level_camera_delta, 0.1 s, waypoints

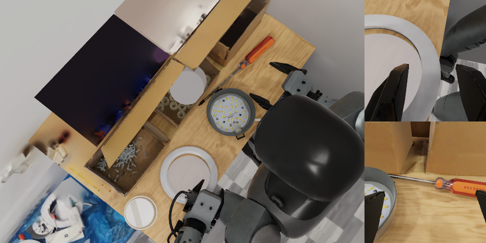R 189 945 242, -78 34 52, 56 2 83, 82. L 69 995 -4, 38 56 74, 90 -2 -44, 43. Camera 1010, 0 99 15, 100 0 0

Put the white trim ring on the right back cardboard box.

L500506500500500501498
